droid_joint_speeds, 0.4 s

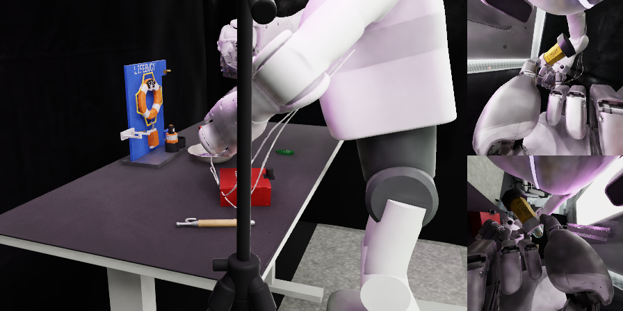R joints 83 -46 3 97 -26 43 -11, 309 11 293, -84 51 -19, -50 -57 66, 38, tips -53 -72 197, -50 -121 197, -28 -78 95, -8 -81 90, 11 -88 80. L joints 49 -50 9 91 -18 41 23, 308 47 250, -45 -61 66, 38 -79 -47, 48, tips -54 71 192, -52 129 193, -28 84 91, -7 86 85, 10 93 75. Camera -27 1183 391, 30 -91 -28, -95 -31 0

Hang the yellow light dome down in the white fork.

[0.08, 0.06, -0.11, -0.08, 0.08, 0.04, 0.03, 1.00, 0.000, 0.000, 0.000, 0.000, 0.000, 0.000, 0.000, 0.000, 0.000, 0.000, 0.000, 0.000, 0.000, 0.000, 0.000, -0.03, 0.00, 0.04, 0.00, -0.01, 0.00, -0.01, 0.47, 0.000, 0.000, 0.000, 0.000, 0.000, 0.000, 0.000, 0.000, 0.000, 0.000, 0.000, 0.000, 0.000, 0.000, 0.000]
